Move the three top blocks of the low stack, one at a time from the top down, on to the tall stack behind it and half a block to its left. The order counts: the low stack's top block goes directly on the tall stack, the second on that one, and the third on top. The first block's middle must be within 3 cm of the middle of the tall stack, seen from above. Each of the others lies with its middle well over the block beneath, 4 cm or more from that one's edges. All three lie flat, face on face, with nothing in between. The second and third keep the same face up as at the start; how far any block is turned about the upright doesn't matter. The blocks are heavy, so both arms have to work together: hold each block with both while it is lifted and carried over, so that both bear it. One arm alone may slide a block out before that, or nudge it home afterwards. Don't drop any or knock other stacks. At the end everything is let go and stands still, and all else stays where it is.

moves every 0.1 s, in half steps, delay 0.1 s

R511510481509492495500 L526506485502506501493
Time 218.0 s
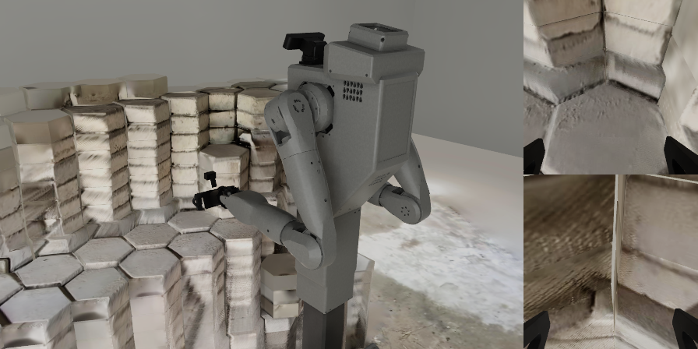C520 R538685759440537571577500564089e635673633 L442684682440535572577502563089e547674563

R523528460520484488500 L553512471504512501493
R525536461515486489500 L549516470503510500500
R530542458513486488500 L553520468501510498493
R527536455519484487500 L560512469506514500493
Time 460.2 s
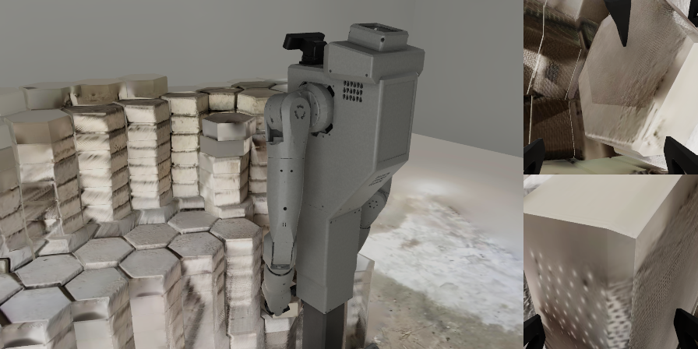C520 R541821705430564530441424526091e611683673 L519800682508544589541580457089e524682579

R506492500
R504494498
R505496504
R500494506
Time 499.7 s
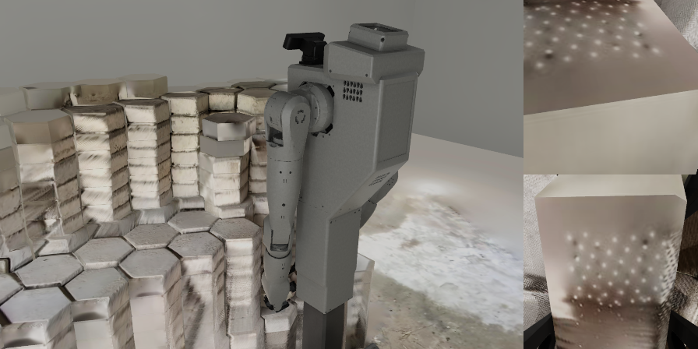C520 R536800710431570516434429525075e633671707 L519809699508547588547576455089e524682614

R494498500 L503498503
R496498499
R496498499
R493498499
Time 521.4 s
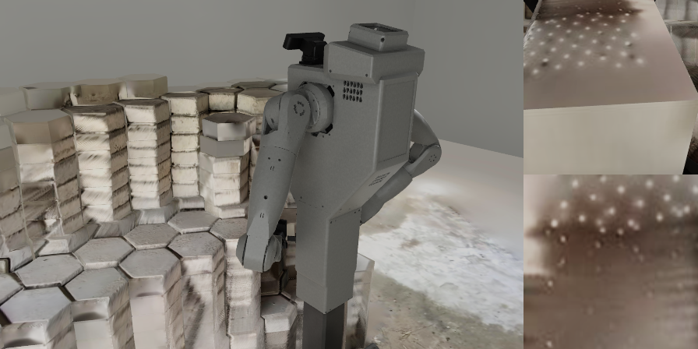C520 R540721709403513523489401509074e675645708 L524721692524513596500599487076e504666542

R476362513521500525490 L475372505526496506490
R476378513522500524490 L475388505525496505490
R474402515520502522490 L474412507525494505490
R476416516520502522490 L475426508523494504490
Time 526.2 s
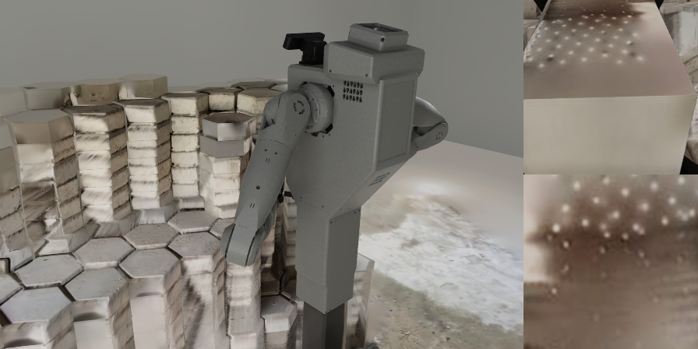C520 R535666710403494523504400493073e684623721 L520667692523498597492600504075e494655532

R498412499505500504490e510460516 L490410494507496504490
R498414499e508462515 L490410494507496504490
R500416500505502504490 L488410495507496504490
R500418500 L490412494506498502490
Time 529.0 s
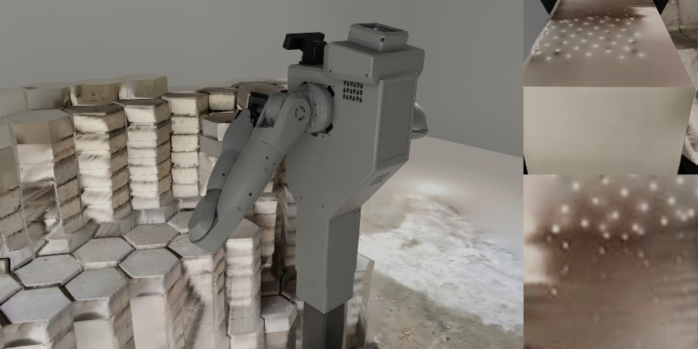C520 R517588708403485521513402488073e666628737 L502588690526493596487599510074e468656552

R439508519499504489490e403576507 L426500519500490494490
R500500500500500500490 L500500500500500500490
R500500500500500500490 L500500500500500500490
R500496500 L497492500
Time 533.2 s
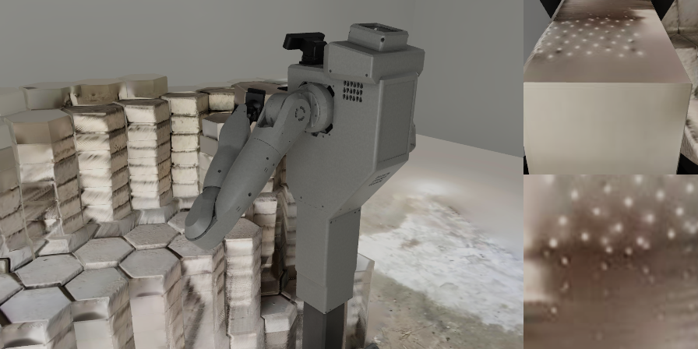C520 R515585706404488526510401492074e652644735 L501585687527497596491599506074e465654552

R444512521494502498490e424550494 L447502516498502496490
R442510522e425552487 L447500516
R442512522496500499490 L446502517
R441512524 L445502519498500499490
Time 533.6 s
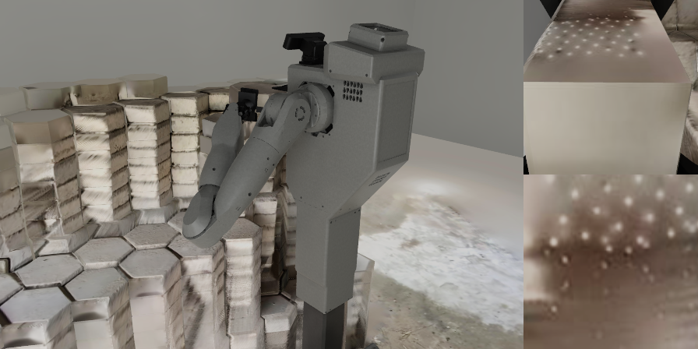C520 R510585707404490528508401493074e642650734 L496585688529497596493600505074e463653551

R441514524496498499490 L446502520
R441512524496498499490e442532488 L446502520498500499490
R443514525494498498490e446532483 L446504520
R443516525494498498490 L446504520497500497490
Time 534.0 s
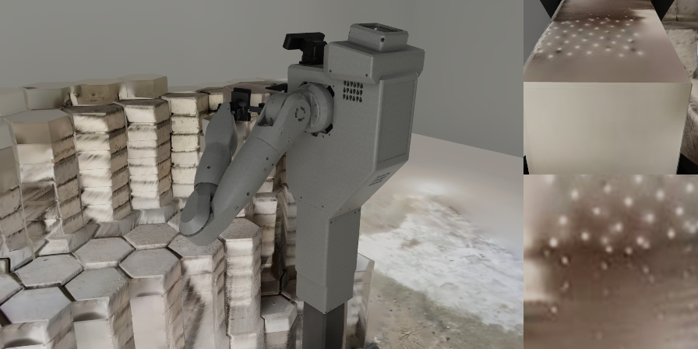C520 R503585709405492529506400495074e632654734 L489585691530498595495600503074e461651552

R445518525494498500490 L451506521
R449516523496498499490 L455504520
R455514520 L460504516
R459514518e474514491 L463502513498498499490
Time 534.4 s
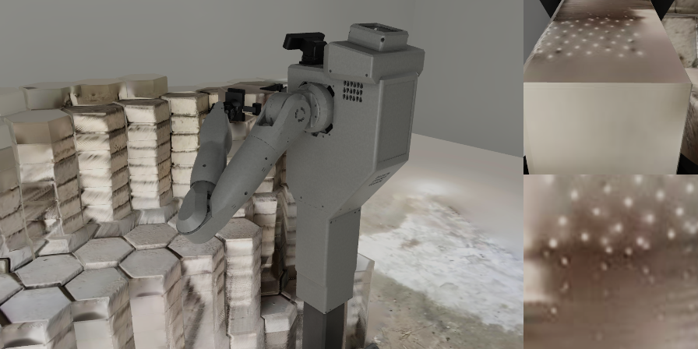C520 R498586712405494530505400496074e626657733 L484586693530499595496600502074e459650553

R459514518496496499490e476516488 L466502513
R459514518496496499490 L464502512
R460514516 L466504513
R462514515 L467504511
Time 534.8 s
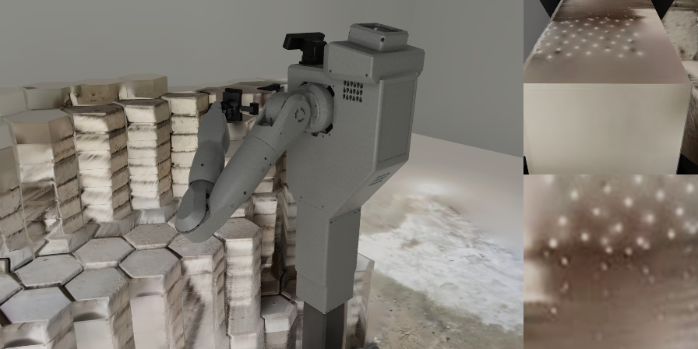C520 R496587713405495530504400497074e623659732 L481587695529500596496600501074e458650554

R462514515 L467502511498500499490
R466512513 L469502508
R470510511 L475500505
R471510510 L478498505
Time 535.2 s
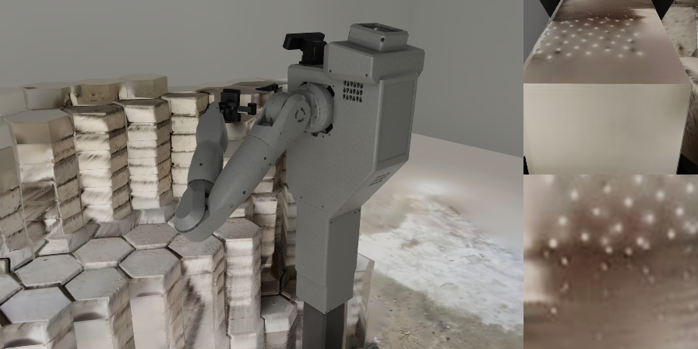C520 R494587714405496530504400498074e622659732 L480587696529500596497600501074e457649555

R471510510 L478498505
R471508510 L478498505
R471508510 L478500505
R472508508 L479500503
R474508509 L482498503
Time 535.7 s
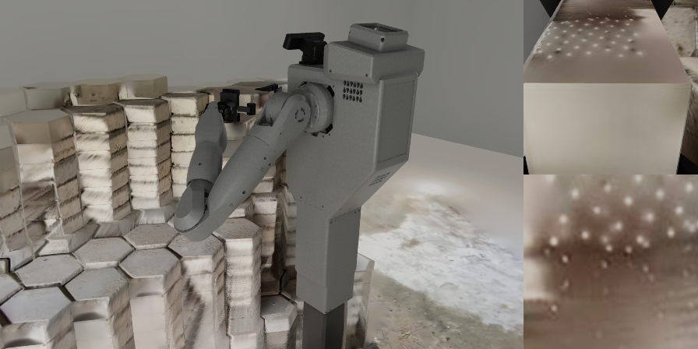C520 R494587714405496530503400498074e622659732 L479587696531500595497600501074e457649555

R474508509 L485498503
R475506511 L487498503
R475506511 L487498503
R475508511 L489498501
R475506511 L490498502
R475506511 L490498502
R474506512 L490498502
R474506512 L490498502
R475506511 L490498502
R475506511 L493498502
R475506511 L493496502
R475506511 L492496501
R475506511 L493498502
R475506511 L493498502
R477506512 L493498502
R477506512 L493498502
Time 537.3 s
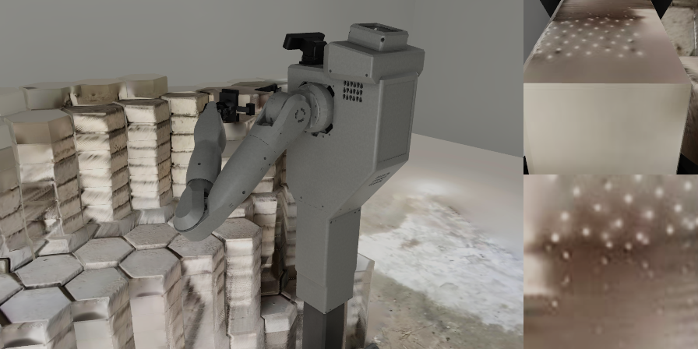C520 R494588714405496530503400498074e622659732 L479588696532501595497600500074e456649555

R481504510 L494496500
R489500507 L501494498
R495496503 L505492497
R496498505 L507494498
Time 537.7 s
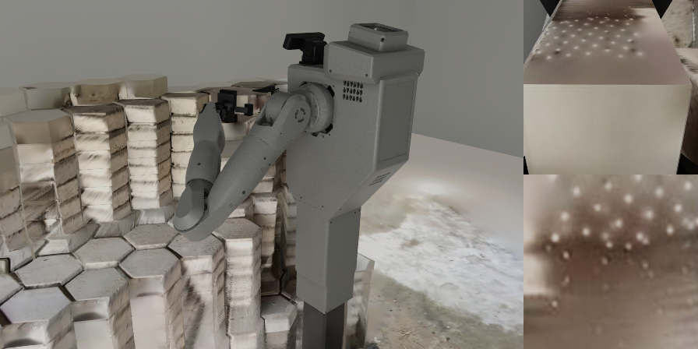C520 R491589715404497528503400499074e621660732 L476588697529502596497600499074e456649555

R497500503 L506498500
R499504504 L507502501
R499506504 L507504501
R500510506 L509508502
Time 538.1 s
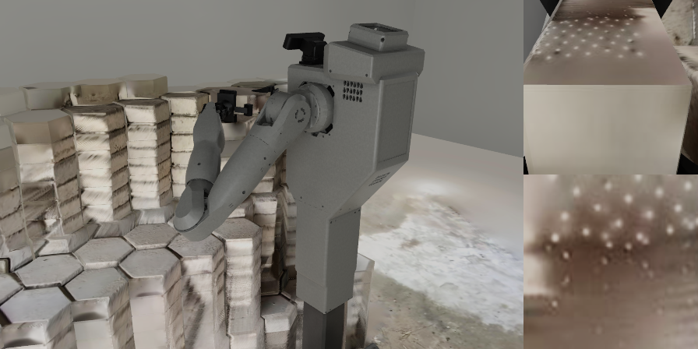C520 R491589715404496528504400499074e621660732 L476589697529502596496600499074e457649555

R500510506 L509510502506504500490
R502510504505500504490 L509510502
R502510504 L509510502
R503508503503502505490 L509510502
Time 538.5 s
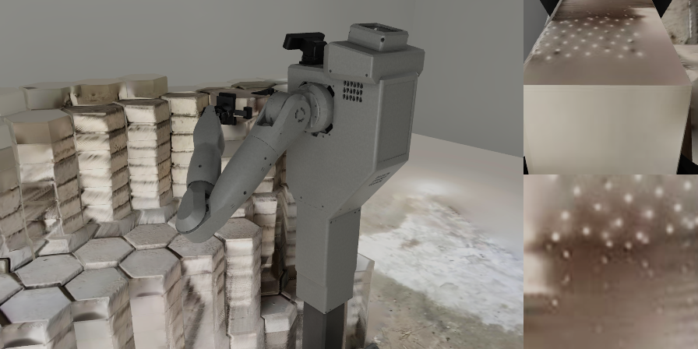C520 R490592716404496528504400498074e623660731 L475592698529501596496600500074e458650554

R502508504 L509510502
L507504501
R502502501 L510506501
R502502501 L510506501
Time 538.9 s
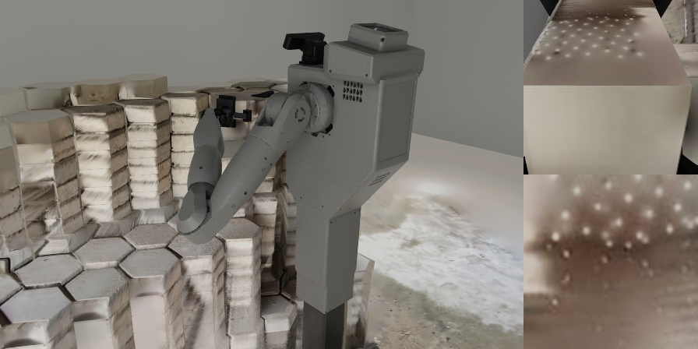C520 R490594716404496529504400498074e625660729 L475594698530501595496600501074e459651554

R503502503503500505490 L510506501504502501490
R504502501503500505490 L510508501
R503500500503500505490 L510504501
R503498500 L510502501
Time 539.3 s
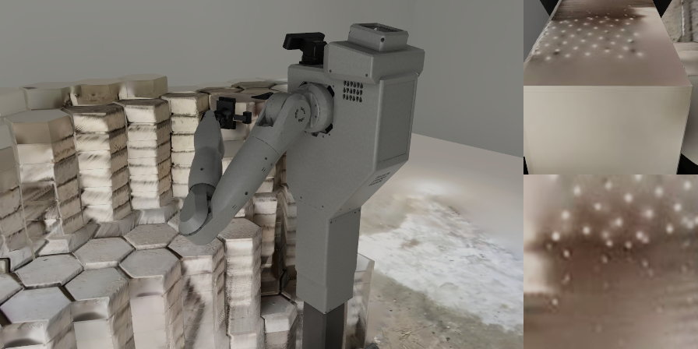C520 R490596717404495529504400497074e627661729 L475596699530500595495600502074e460652554

R504494498 L510498498
R505492497503500505490 L511496496
R505490497 L511496496
R504490498 L511494496
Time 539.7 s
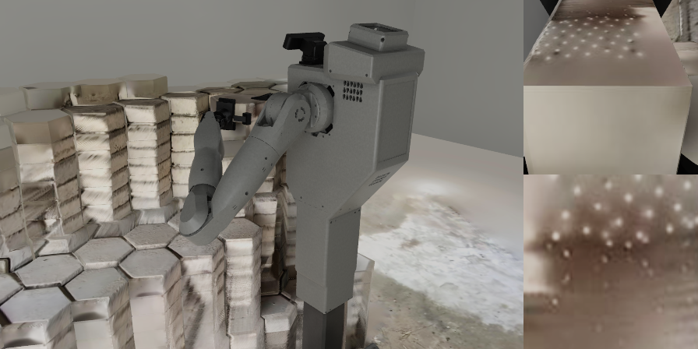C520 R490597717404495529504400497074e628661728 L475597699530500595495600502074e461652553

R504490498 L511494496
R504490498 L511494496
R504490498 L511494496
R504490498 L510494498
R504490498 L510494498
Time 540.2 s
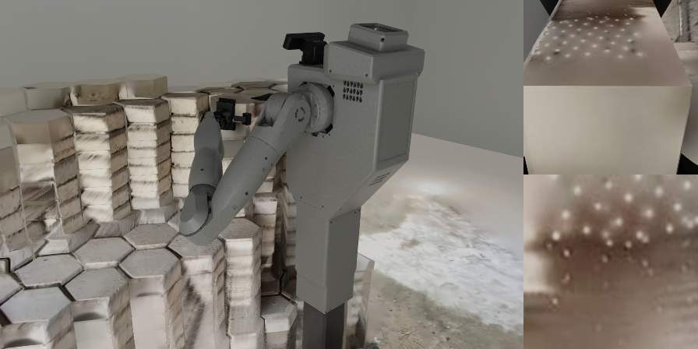C520 R490597717404495529505400497074e628661728 L475597699530500595495600502074e461652553

R503490497 L510494498
R501490498 L510494498
R501490498 L510494498
R501492498 L510494498
R501492498 L510496498
R501492498 L510496498
R500492500 L508496496
R500492500 L508496496
R500492500 L510496498
R500492500 L510496498
R501492498 L510496498
R500492500 L508496499
R500492500 L507496498
R500496500 L507500498
R499500502500500503490 L506504500500500497490
R497504503499498502490 L504508501
R496508505 L505512504498500496490
R495510506 L503512505
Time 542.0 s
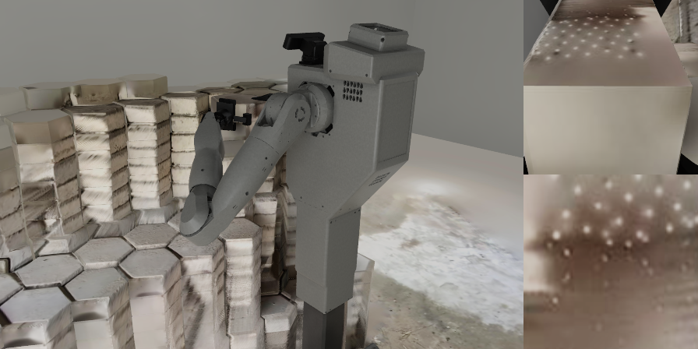C520 R490597717404495529504400496074e628661728 L475597699530499595495600502074e461652553

R495508503499500502490 L503512503
R495506503 L503510503500500497490
R496504505 L504508501
R496504505500498503490 L504508501500502497490
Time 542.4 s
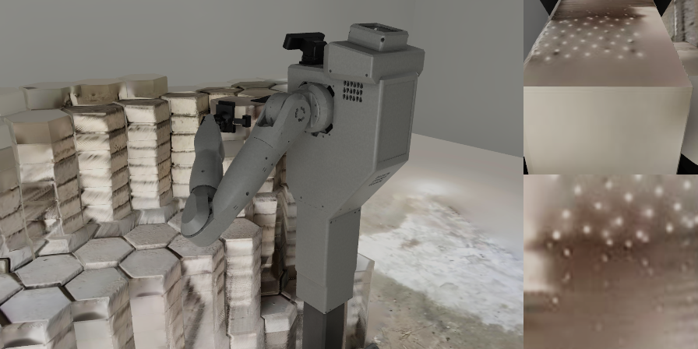C520 R490600718404497529503400497074e629661728 L474600700530500596497600501074e462653553

R497504503 L504508501
R497504503497498503490 L506508502
R497502503 L507506501500502497490
R497502503 L506506500
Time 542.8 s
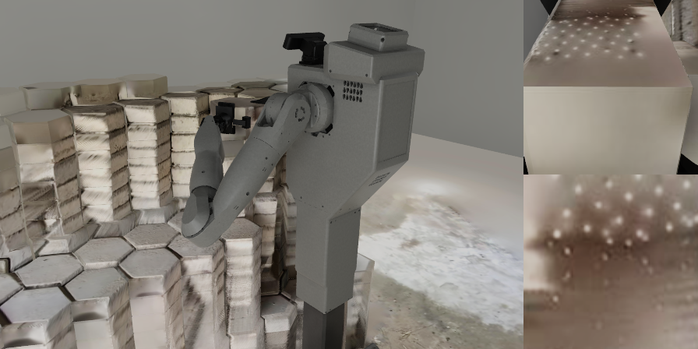C520 R489601718404497528502400497074e630661727 L474601700530500595497600501074e462653553

R497502503 L506506500
R497502503 L506506500
R497502503 L506506500
L506506500
L504506501
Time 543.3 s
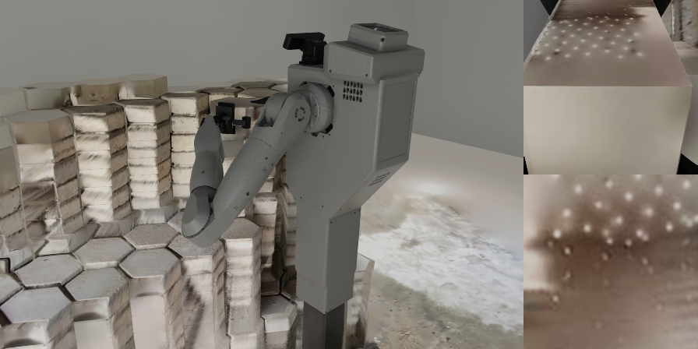C520 R489601718404497528502400497074e630661727 L474601700530500595497600501074e462653553

L504504501
L504504501
L504504501
L504504501
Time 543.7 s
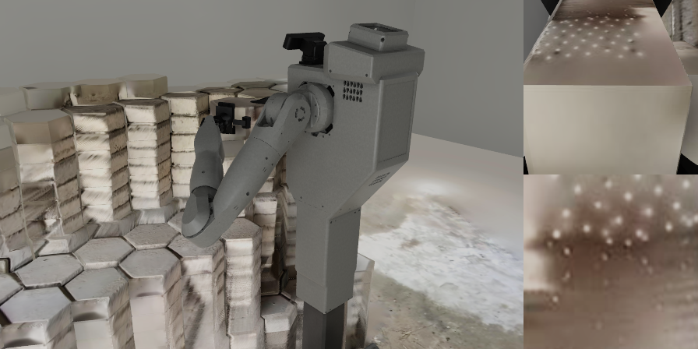C520 R489601718404496528503400497074e630661727 L474601700530500595497600501074e462653553

L504504501
L504504501
L504504501
R497496500 L503500503
R496492502 L502498504
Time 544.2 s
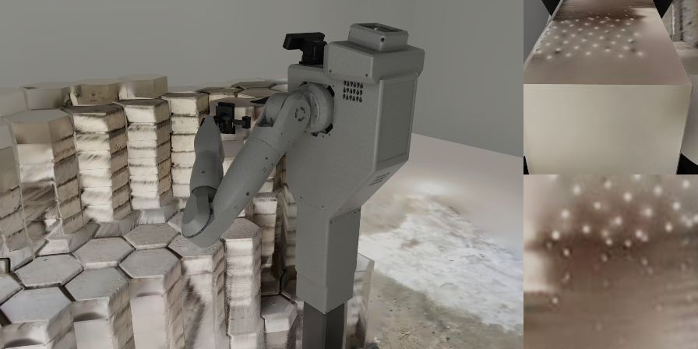C520 R489601718404496528504400498074e630661727 L474601700530500595497600501074e462653553

R495492503 L500496506
R493490505 L498494506
R492490506 L498496506
R491490508 L496496507
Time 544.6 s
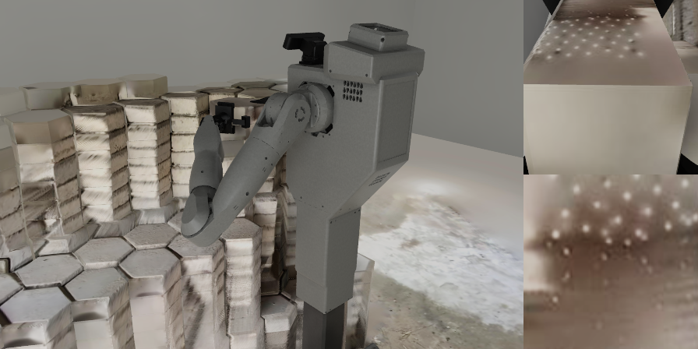C520 R489601719404496528503400499074e630661727 L474601701530500595498600501074e462653554

R491490508 L496496507
R489492509 L496498507
R488492508 L496498507
R489492509 L496498507
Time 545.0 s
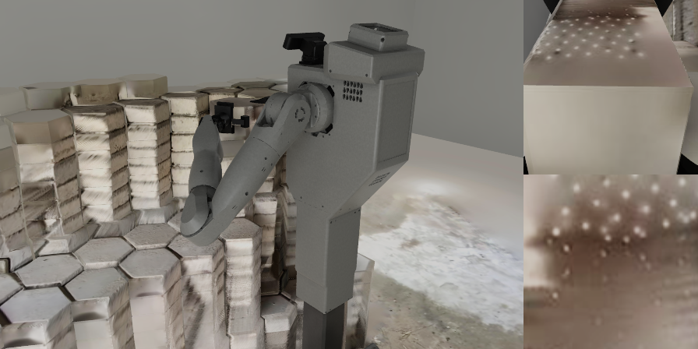C520 R489601719404497528502400500074e630660728 L473601702531500595498600500074e461653554

R488492508 L495500506
R489492507 L496498505
R488492508 L496498505
R489492507 L499498504
R489492507 L497498503
R489492507 L497500503
R489492507 L496498505
R489492507 L499498504
R489492507 L497498503
R489492507 L496498505
R489492507 L496498505
R489492507 L497498503
R489492507 L497498503
R495496503504500501490 L503500500
R498498499504500498490 L508502496499498502490
R503502497503498497490 L512504495
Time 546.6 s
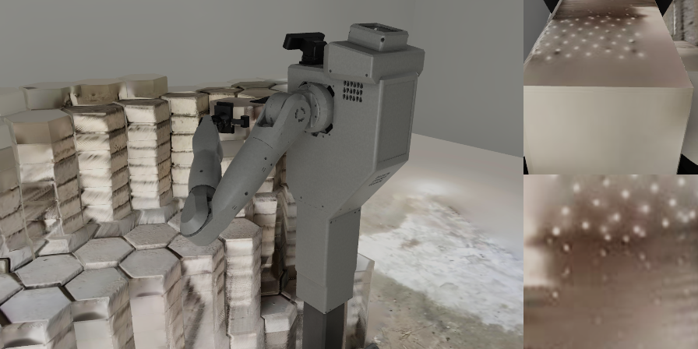C520 R489601719404498528502400499073e630660728 L473601702531500595499600501074e461653554

R501502498 L511504496
R500504497 L511504496
R501508498 L510506498
R501508498 L510506498
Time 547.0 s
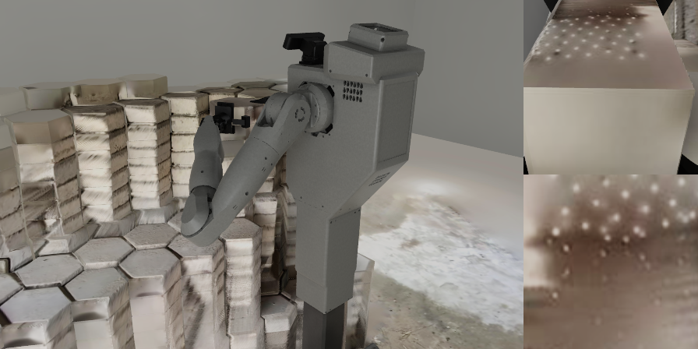C520 R489601719404497528502400499074e630660728 L473601702529500596499600501074e462653554

R500510497 L510508498
R498512499 L510510498
R498514499 L510510498
R498514499 L510512498
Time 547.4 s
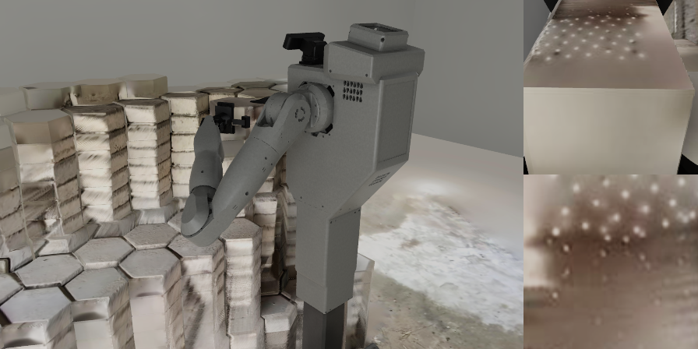C520 R489601719404496527503400499074e630660728 L473601702529499596498600501074e462653554

R498516499 L508512496
R498518499501500493490 L508514496
R498518499500500494490 L508514499
R498520499501500493490 L508514499
